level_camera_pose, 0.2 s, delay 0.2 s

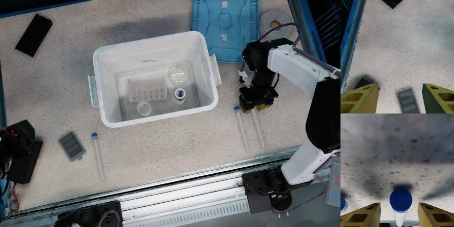R 292 745 130, 11 88 -47, 97 0 23, 34. L -376 530 45, -22 74 63, 94 -1 33, 42. Camera 761, 0 99 15, 100 0 0
R573686283511588453597500523034 L406632261478574563594499533042

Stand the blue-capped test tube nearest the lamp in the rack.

R573687285510590457597500523033 L406632261479574563594499533042
